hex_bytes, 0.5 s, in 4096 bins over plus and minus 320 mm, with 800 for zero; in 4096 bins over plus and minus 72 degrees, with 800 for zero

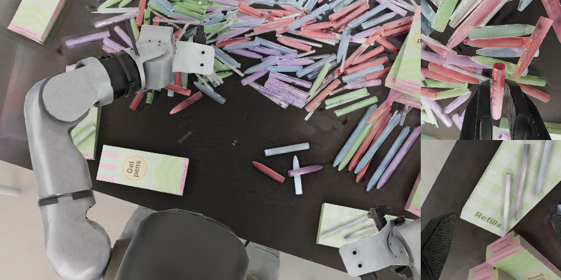R 288 878 -26, 7 100 1, -36 2 93, 82. L -83 896 276, -4 99 13, -6 12 -99, 10. Camera 951, 0 99 16, 100 0 0

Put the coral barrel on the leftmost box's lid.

8008008008008008000065368D58326D36F9435FFF
